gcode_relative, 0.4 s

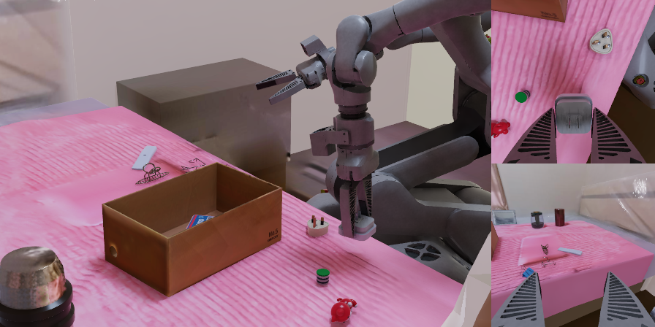R 341 -272 162, 93 -3 -37, -2 -100 3, 119. L 366 429 87, -7 9 -99, -79 -62 0, 68. Camera 1016 1764 833, -27 -88 -38, -96 29 0

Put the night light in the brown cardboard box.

T2 G91 G1 X31.7 Y-21.2 Z46.5 A-1.0 B-0.9 C3.4 S26.9
